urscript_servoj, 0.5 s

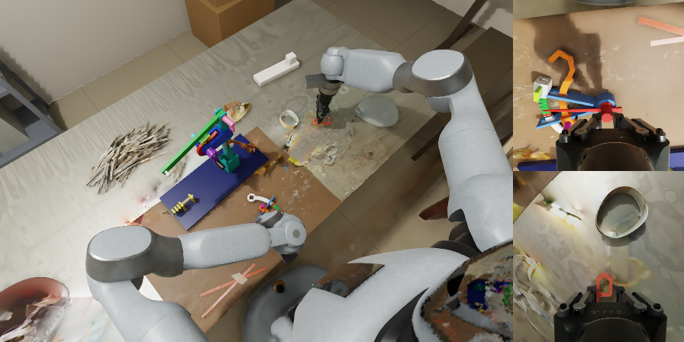R joints 17 50 -95 44 40 -24 -57, 565 -464 43, -1 -1 -100, 87 -50 0, 25. L joints -5 -72 89 -114 46 28 77, 336 10 48, 39 3 -92, -6 100 1, 17. Camera 138 129 960, 36 -24 -90, -55 -83 0
servoj([0.2912, 0.8765, -1.6572, 0.7738, 0.6956, -0.4110, -0.9988]) # right
rq_move(191) # right
servoj([-0.0958, -1.2603, 1.5511, -1.9885, 0.7965, 0.4935, 1.3484]) # left
rq_move(211) # left

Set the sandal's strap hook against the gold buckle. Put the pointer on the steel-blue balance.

rq_move(255) # right
servoj([-0.0798, -1.2657, 1.5580, -1.9741, 0.8088, 0.5076, 1.3431]) # left
rq_move(255) # left
